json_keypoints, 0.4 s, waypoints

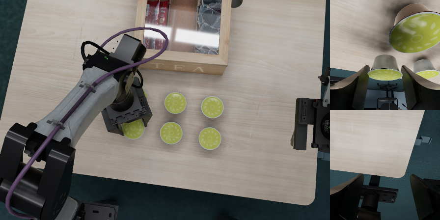R 238 -275 143, 21 9 -97, 10 -99 -7, 77. L 232 119 44, -11 -9 -99, 48 -88 3, 53. Camera 98 21 950, 20 3 -98, 14 -99 0
{"right": {"points": [212.9, -286.3, 259.4, 232.9, -227.0, 146.1, 242.2, -323.5, 138.9]}, "left": {"points": [245.0, 129.8, 163.0, 249.0, 86.9, 45.2, 214.3, 151.1, 43.3]}}

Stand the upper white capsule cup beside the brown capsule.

{"right": {"points": [213.4, -286.4, 259.4, 233.8, -227.2, 146.1, 243.2, -323.8, 139.0]}, "left": {"points": [244.4, 129.2, 160.1, 233.8, 105.9, 41.8, 218.0, 133.6, 42.0]}}
